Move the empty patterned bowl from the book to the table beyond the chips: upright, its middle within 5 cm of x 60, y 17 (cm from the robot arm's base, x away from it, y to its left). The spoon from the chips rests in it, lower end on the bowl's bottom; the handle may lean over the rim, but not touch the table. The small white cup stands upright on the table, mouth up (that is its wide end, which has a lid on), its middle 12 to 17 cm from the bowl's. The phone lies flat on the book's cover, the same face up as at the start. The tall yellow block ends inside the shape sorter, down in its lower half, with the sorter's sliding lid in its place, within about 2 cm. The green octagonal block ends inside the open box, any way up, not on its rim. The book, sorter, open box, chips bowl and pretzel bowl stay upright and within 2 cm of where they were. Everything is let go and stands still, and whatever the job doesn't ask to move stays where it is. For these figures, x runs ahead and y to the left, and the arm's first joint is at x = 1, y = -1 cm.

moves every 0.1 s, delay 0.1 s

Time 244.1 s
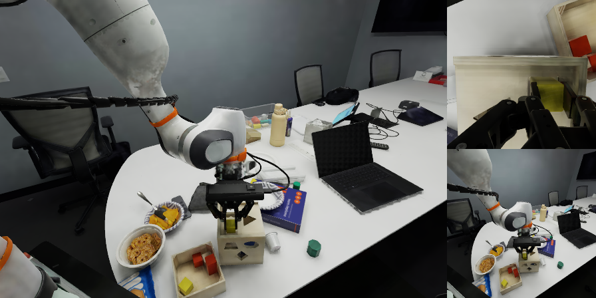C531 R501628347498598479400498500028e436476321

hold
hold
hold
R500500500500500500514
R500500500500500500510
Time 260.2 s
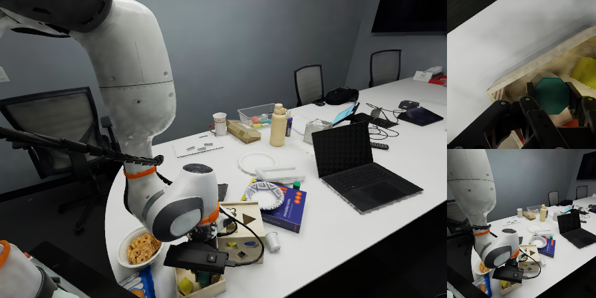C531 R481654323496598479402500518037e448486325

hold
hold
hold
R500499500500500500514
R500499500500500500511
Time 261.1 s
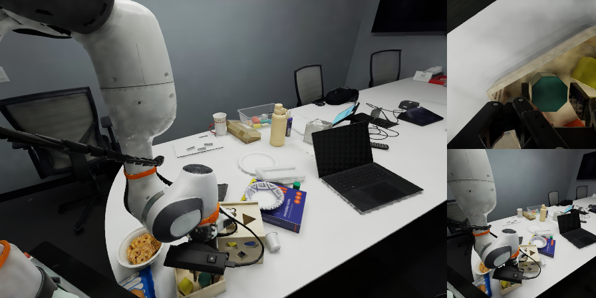C531 R481654324496598479402500519048e448486325

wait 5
R500491500
R500484499
R500476499
R497471498
R495462498
R493454498
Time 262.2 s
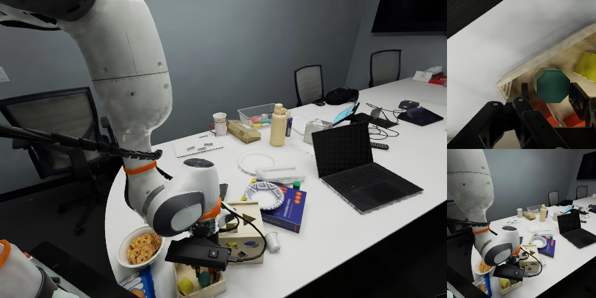C531 R483650324497598480402501519048e445482323

R496442506500500497500
R499432514500500494500
R501426522500501491495
R501424527500502489495
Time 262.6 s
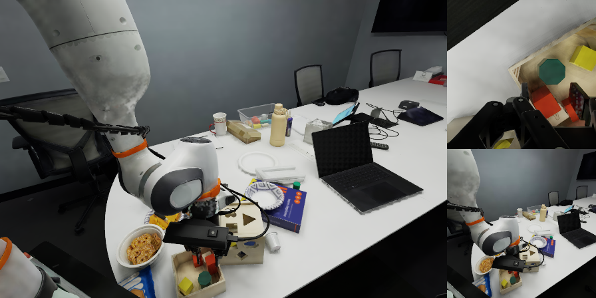C531 R486633329502598479402507520047e433472312

R504427532500503488493
R508431535500504487500
R512445535500504488495
R516458535499503488500
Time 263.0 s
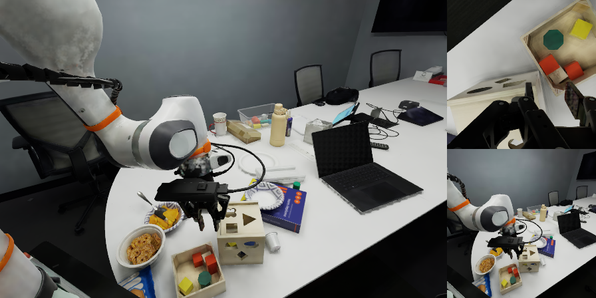C531 R487615339512597480404517523040e422466301

R517469535498503489500
R514481524497502492500
R516490527496502492500
R519495530496501491500
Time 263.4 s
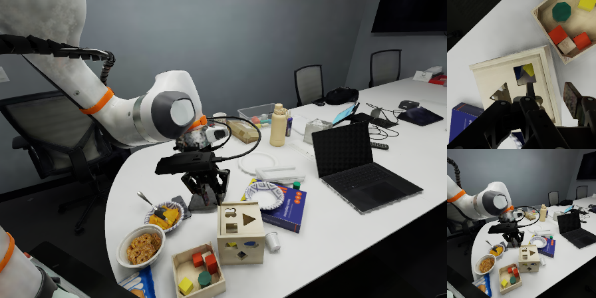C531 R491605351521596481407526527037e419465298

R523499537496502490500
R520502529495501493500
R521508531495501493500
R523512533495502492500
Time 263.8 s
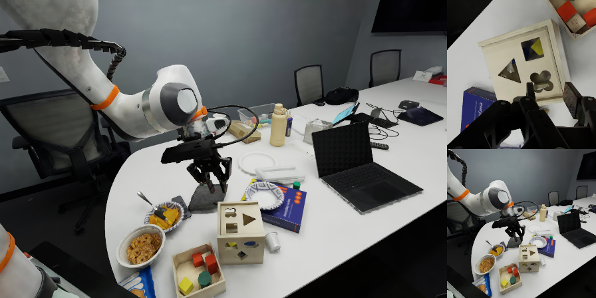C531 R495604361527594481410532528037e420466305

R524515538496502490500
R520514530496501492500
R520519531496501492495
R521522533496501491495
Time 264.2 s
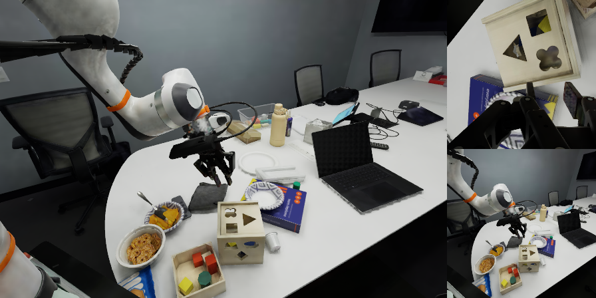C531 R499606371533592479413539530036e423470315

R523526538496502490500
R519523530497501492500
R520527531497501492500
R521530531497501491500
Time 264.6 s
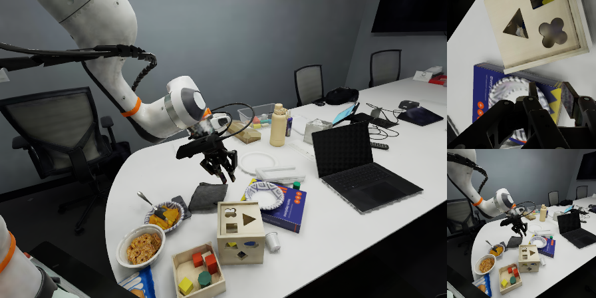C531 R503612380539589477416545531032e426475325

R522534534497501490500
R518529527498501492500
R518532528498501492500
R520534529498501492500
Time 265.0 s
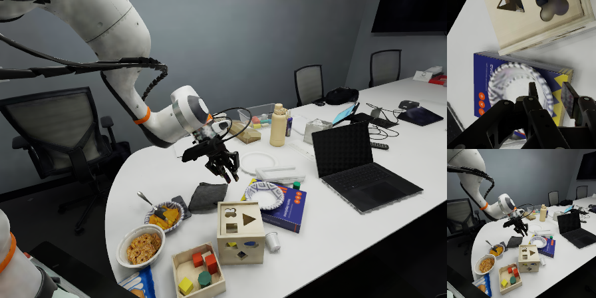C531 R506618387544586476420550533032e427481334

R522535531498500491500
R519531526498500492500
R518530523497500492500
R518526520497500493500
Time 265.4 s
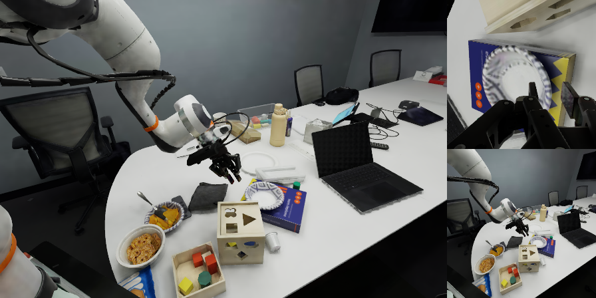C531 R509625395549584475424555534032e429489343

R517523517497500493500
R516520513497500494500
R514517510497500494500
R513515507497500495500
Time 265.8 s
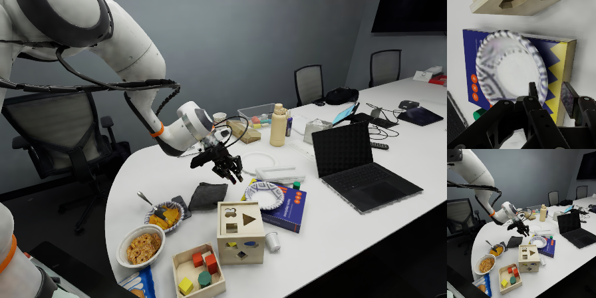C531 R511631402552581475426558535032e429496349

R512513506497500495500
R511513505497500496500
R511513504497500496500
R510513504497500496500
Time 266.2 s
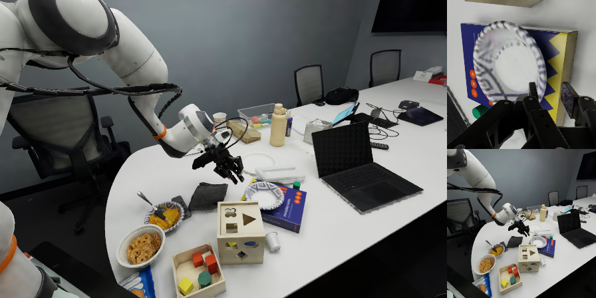C531 R513633404554580475428560535032e429499352

R509511502497500496500
R508510500497500497500
R507508498497500497500
R507507497497500497500
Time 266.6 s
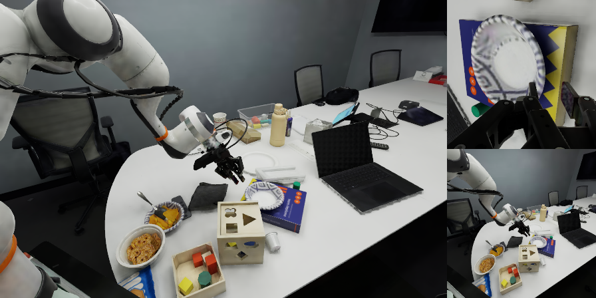C531 R513635405555579474429561535032e429501353

R506506496497500498500
R506506496497500498500
R505506497
R504504498
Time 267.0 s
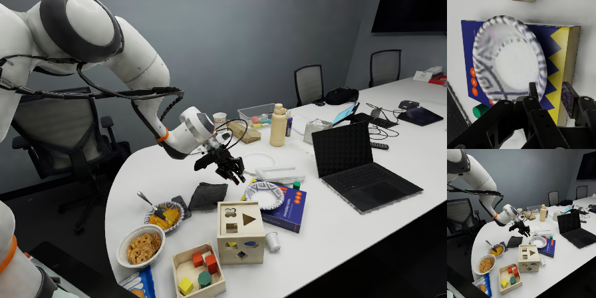C531 R514635405556578473430562534032e429502354

R503503499
hold
hold
hold
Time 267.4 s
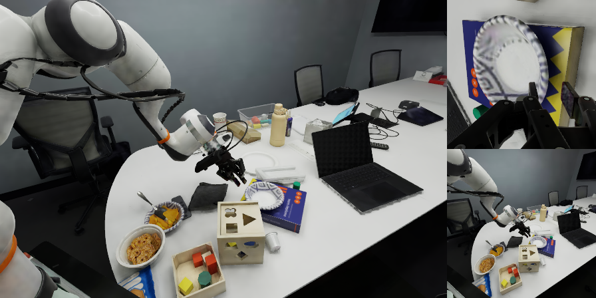C531 R515636405557577472430563533032e430503355

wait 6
R498499500
R502505498
R506511496
R510516495
R511519495
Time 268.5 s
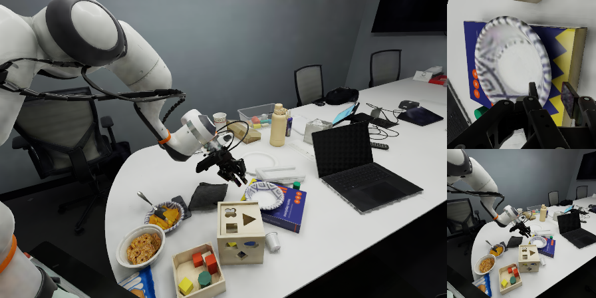C531 R517637403557577471430564533032e431504355

R510518499
R510517501
R509515503
R508514503
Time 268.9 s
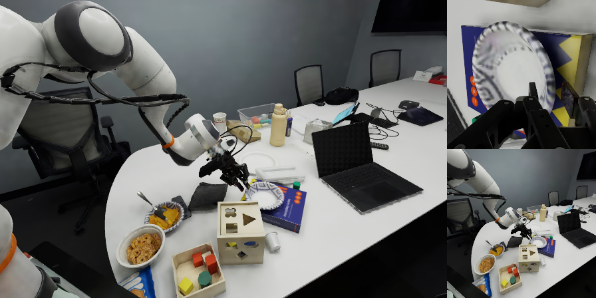C531 R519641401556577471430563533032e432506355

R508513503
R507511503
R507510504
R506509504
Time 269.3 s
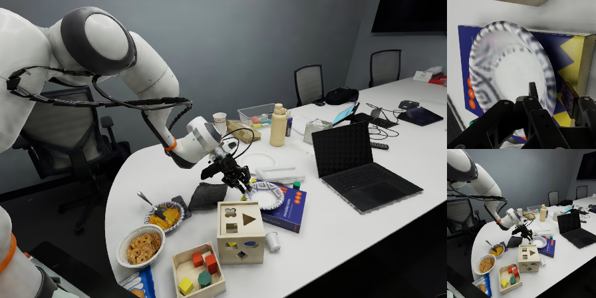C531 R520643400556577471430563533032e433508356

R505508504
R505507504
R504506504
R504506504
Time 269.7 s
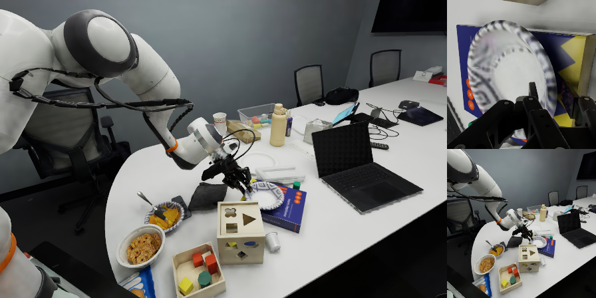C531 R521644400556577471430563533032e434509356

R504506504
R504506503
R504505502502499500468
R503503502501499500468
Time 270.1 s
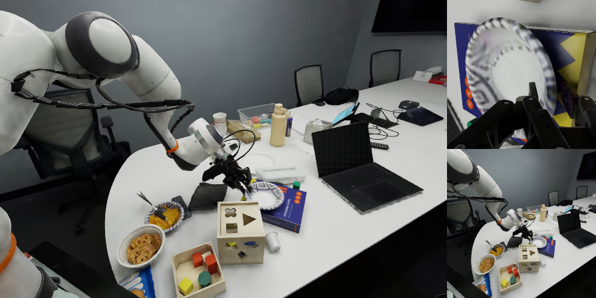C531 R522645401556578472430563533029e434510357

R502501502501499500471
R501500502500499499481
R500500501500499499490
R499501500500500500491
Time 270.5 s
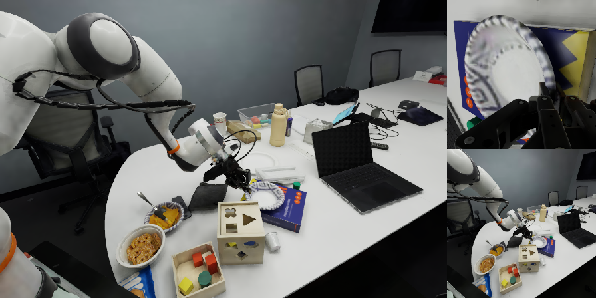C531 R522645401557578472430563533010e434510357

R499501500500500500491
hold
hold
hold
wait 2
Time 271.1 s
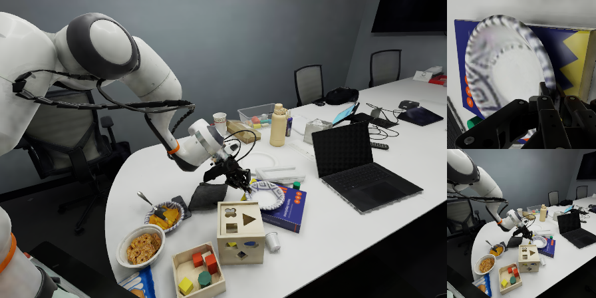C531 R522645401557577473430563533010e434510357

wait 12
R492488502500499500491
R486475505
R473474510500496500491
R461474511500494500491
R454477509499493500491
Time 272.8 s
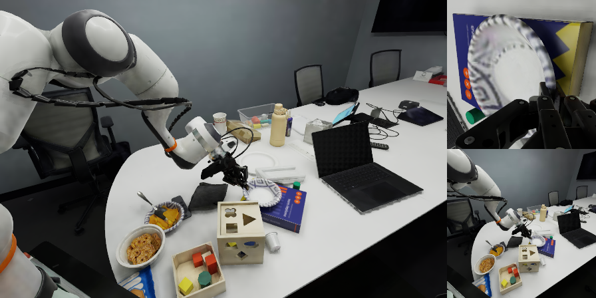C531 R517643406558578475429563532009e431508357

R463481504499495500491
R464481503498494499491
R465481503498494499491
R462480505498493498491
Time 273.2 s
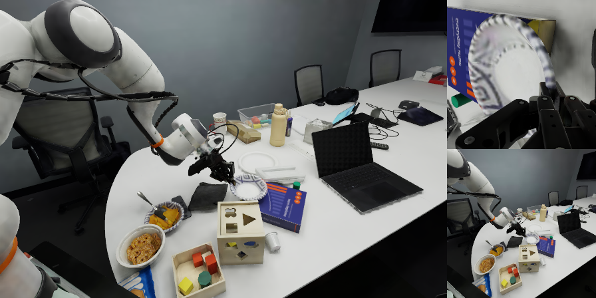C531 R506641410558579478427562528009e425505357

R469481503499494498491
R466481504499494498491
R464481505498494498491
R460480507498493498491
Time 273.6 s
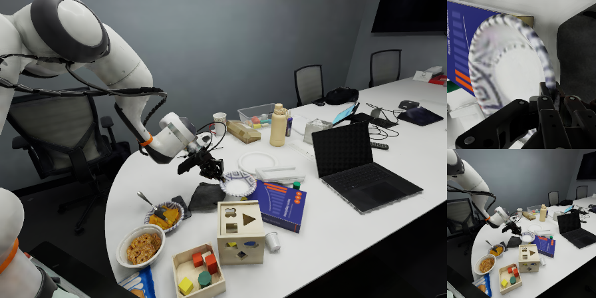C531 R494640415559579483425562523009e419502357

R468481504498494498491
R467480504498494498491
R466481504498494497491
R462480506498494497491
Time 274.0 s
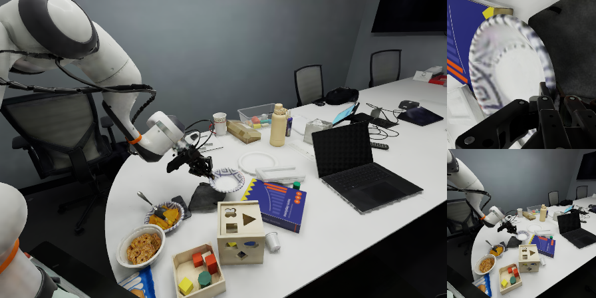C531 R482639419560579487423561519009e414500356

R470481504498495497491
R468482505498494497491
R467483506498494497491
R463483507498493497491
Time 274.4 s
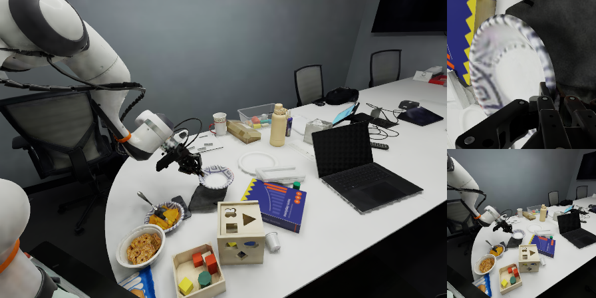C531 R470639424560579491422561514009e409499356

R471483504498495496491
R470485505498494496491
R469488507498494496491
R465490509498493496491
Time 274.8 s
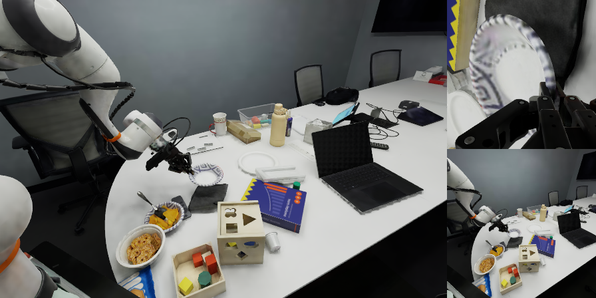C531 R460639427561579493421561510009e405498356

R473489507498494496491
R473492510499494496491
R472494513499494495491
R469497516499493495491
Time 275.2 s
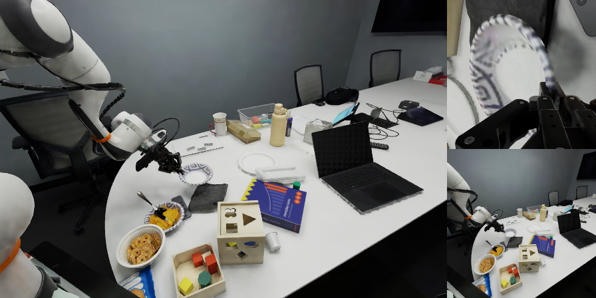C531 R447640430560580497420560505009e401499356

R476497514499494495491
R475500516499494495491
R474502518500493495491
R469504520500492495491
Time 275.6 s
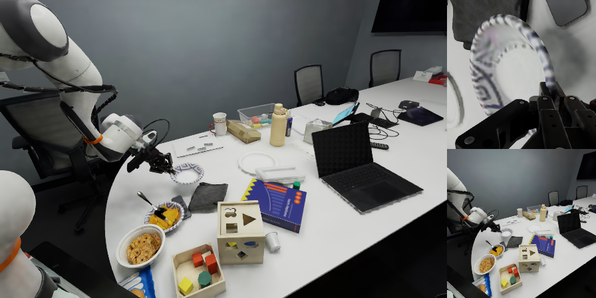C531 R436642433560580501420560500009e397501357

R476502517500494494491
R475502518500494494491
R473503520500493494491
R469504522500493495491
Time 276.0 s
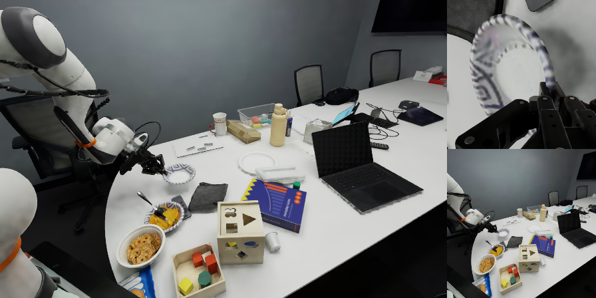C531 R426646437561579504421561495009e392504359

R476501519500494495491
R479504518500495495491
R483505517500495495491
R485505517500496495491
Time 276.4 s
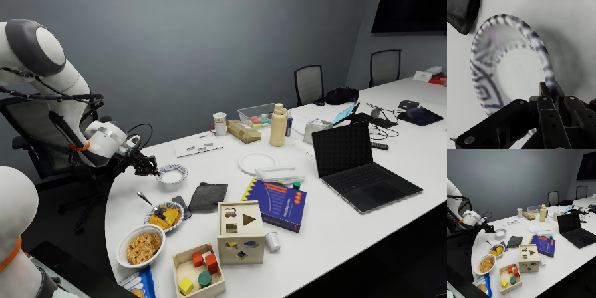C531 R416650441560579508421561490009e389508360

R487505515500496495491
R490502514500497495491
R496502511500497495491
R501501509500498495491
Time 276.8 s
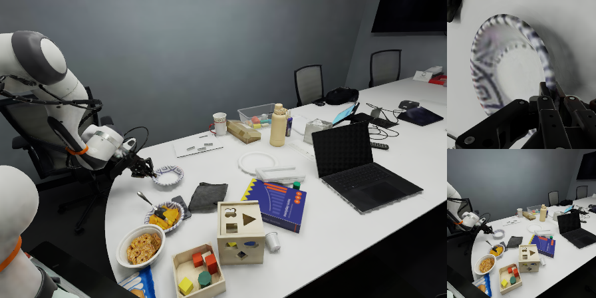C531 R411654443560579509422561488009e387512362

R504501508500499495491
R505500508501499495491
R505501507501499496491
R504503507501499496491
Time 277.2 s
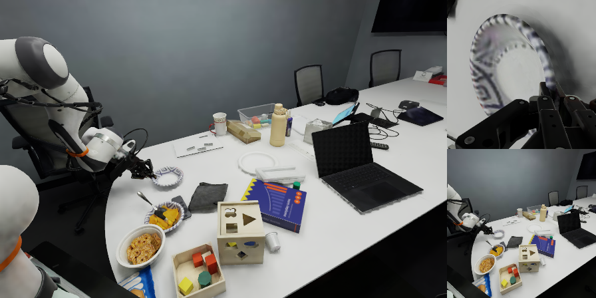C531 R410656444561578509423562487009e386515362

R504504507501499497491
R504504507501499497491
R504503507501499497491
R505502506500499497491
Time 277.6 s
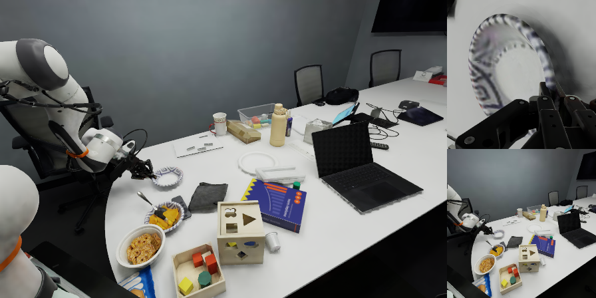C531 R410656444562578509423562488009e386515363

R505501506500498497491
R505501506500498497491
R505501506
R504501505
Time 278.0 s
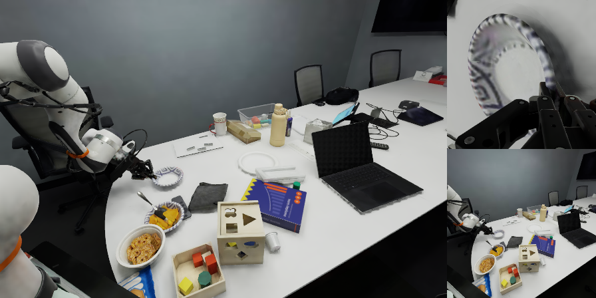C531 R411657444563577510424564487009e385516363

R503500504
R502499503
R501498501
hold
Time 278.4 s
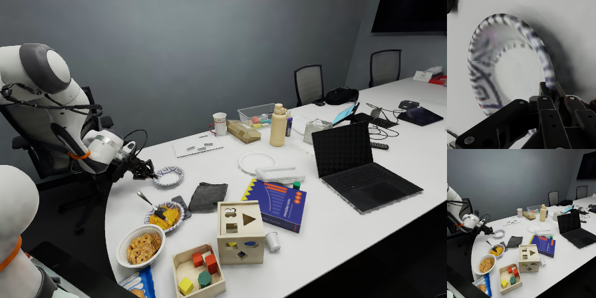C531 R412657445564576511425565486009e386517363

hold
R499498499
R499498499
R499498498
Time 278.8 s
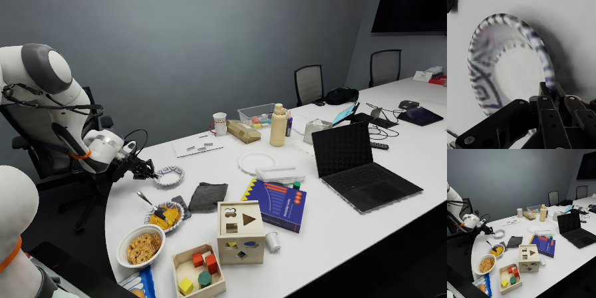C531 R412657446564576511425565487009e386517364

R499498498
R499498498
R499498498
R499498498500500501521
R499498498500501501521
R499498498500500501521
R500498499500500500512
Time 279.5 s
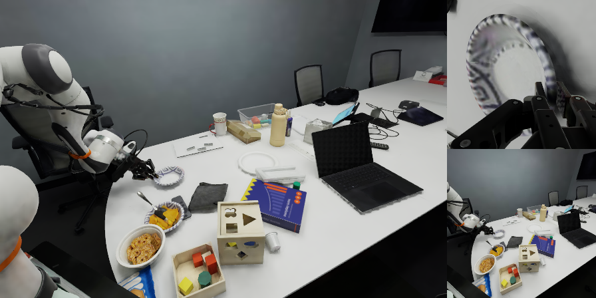C531 R411657445563577510425564487027e386517364

R501497499
R501497499
R501497499
R502498499
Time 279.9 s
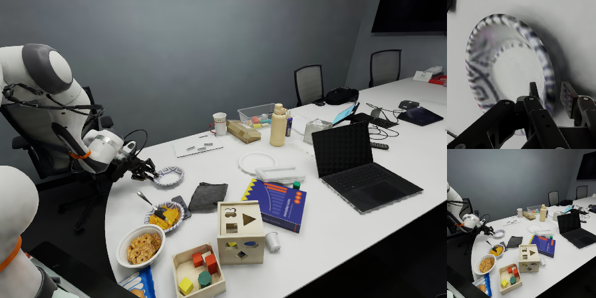C531 R411657446563577510424564487031e386517364

R502498499
R502499499
hold
hold
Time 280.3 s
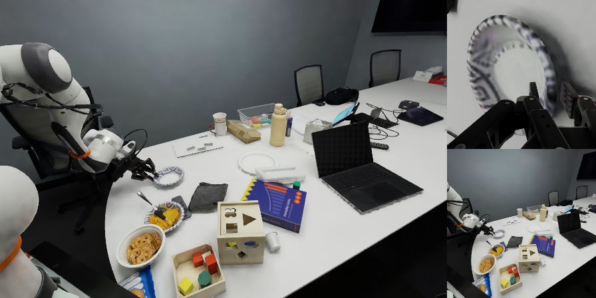C531 R411657445563577510424564487031e386517363

R496492500
R490485499
R484475498
R481469496
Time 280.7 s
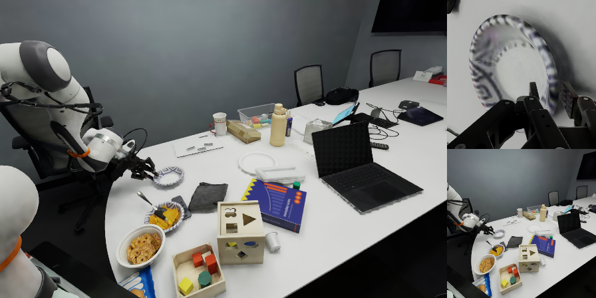C531 R410654446563577511424564487031e386514362

R490465487497499503506
R501464479493498507506
R517475470489496511515
R528485466487494516510
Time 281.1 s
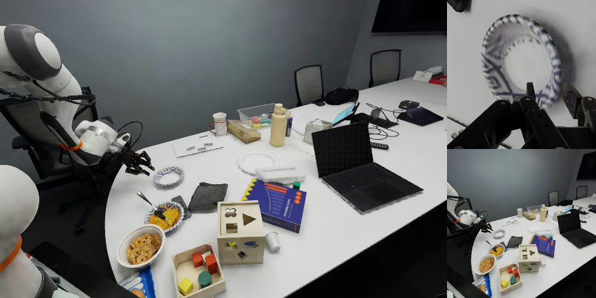C531 R409645443560579510423561484039e389506359

R526494470488495515508
R527499470488494516509
R525501470488493517509
R517501475490494515507
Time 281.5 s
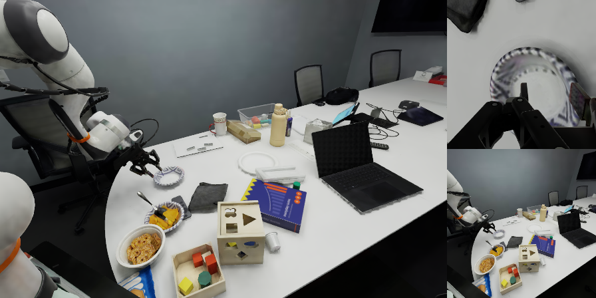C531 R420644434548588503416547473057e400498356

R519502474489493515506
R521502474488493516506
R516502479490494515505
R520504480491493515500
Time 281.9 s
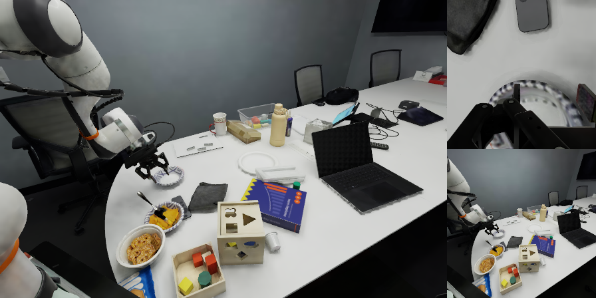C531 R428645426535593494412531464063e411495353

R519505481491493515500
R518506481492494514500
R511504489494495511500
R508503492495496510506
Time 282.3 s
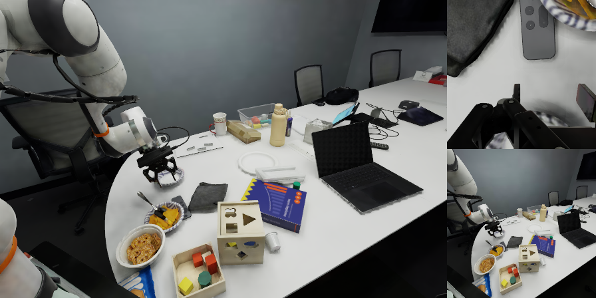C531 R435646420525596488411518458063e419494351

R504503494496496509506
R504503494496497508500
R505503494496497507500
R505503495496497506500
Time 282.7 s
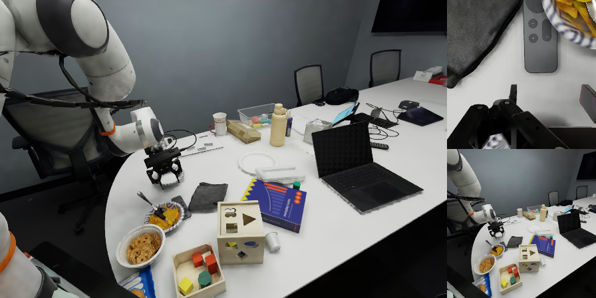C531 R439647416518597485412509454069e425494350

R504503496496498506500
R503504497496498506500
R503504497496498505500
R503505498496498505500
